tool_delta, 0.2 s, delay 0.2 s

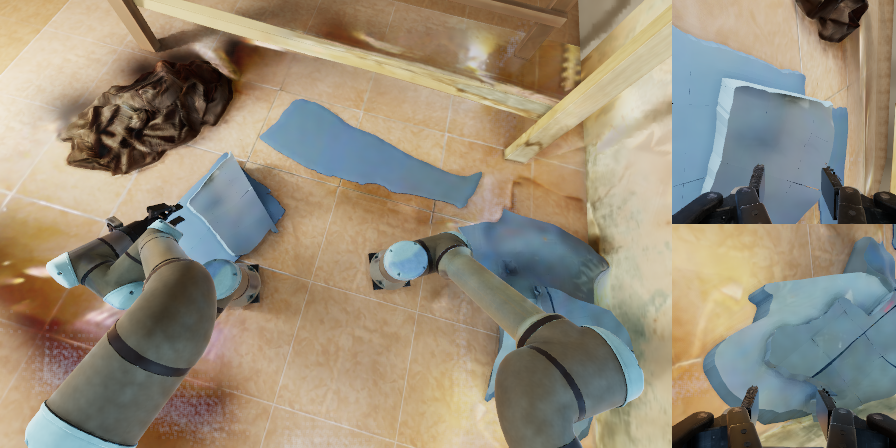R 630 659 -430, 22 85 48, 36 -53 77, 50. L -468 816 296, 41 57 71, 27 -82 51, 50. Camera 980, 5 95 31, 100 -5 0

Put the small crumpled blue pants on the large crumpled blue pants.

R516523454500500500500 L500500500500500500499
